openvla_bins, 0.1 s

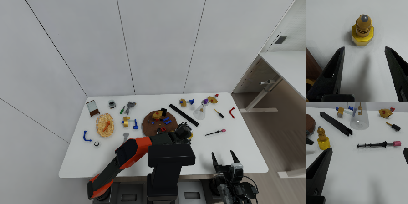R 365 271 691, -5 -78 63, 100 -8 -2, 92. L 209 216 815, 60 10 79, 58 63 -52, 51. Camera 831, -2 -62 -79

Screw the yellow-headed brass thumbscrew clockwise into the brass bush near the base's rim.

128 128 128 128 128 128 255 130 128 130 128 128 128 140
